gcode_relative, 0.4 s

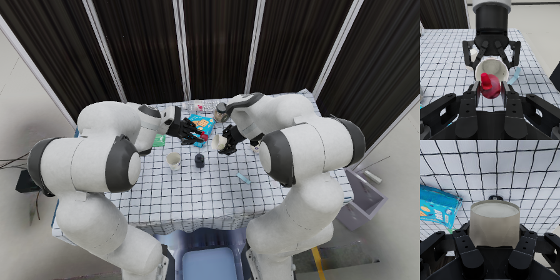R 441 -93 151, 3 61 -79, -100 4 0, 55. L 447 0 231, -4 -85 -53, -100 4 0, 30. Camera -188 -7 1114, 57 -3 -82, -7 -100 -1

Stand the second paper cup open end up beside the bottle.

T1 G91 G1 X0.0 Y0.0 Z0.0 A0.0 B0.0 C0.0 S54.8
T2 G91 G1 X-2.5 Y-30.3 Z-21.9 A-0.4 B0.1 C-0.1 S0.2
